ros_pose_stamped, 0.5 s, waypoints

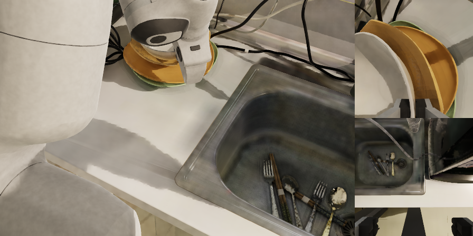R 330 -260 354, 5 1 -100, -2 -100 -1, 78. L 586 389 90, 31 31 -90, -62 -65 -44, 5. Camera -117 7 733, 59 32 -74, 49 -87 1
right_pose: {position: {x: 0.3298, y: -0.2604, z: 0.3536}, orientation: {x: -1.000, y: 0.011, z: -0.027, w: 0.007}}
right_gripper: {position: 0.0780}
left_pose: {position: {x: 0.5865, y: 0.3891, z: 0.0898}, orientation: {x: -0.904, y: 0.362, z: -0.089, w: 0.208}}
left_gripper: {position: 0.0047}

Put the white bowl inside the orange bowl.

left_pose: {position: {x: 0.5896, y: 0.3870, z: 0.0917}, orientation: {x: -0.899, y: 0.369, z: -0.088, w: 0.218}}
left_gripper: {position: 0.0161}
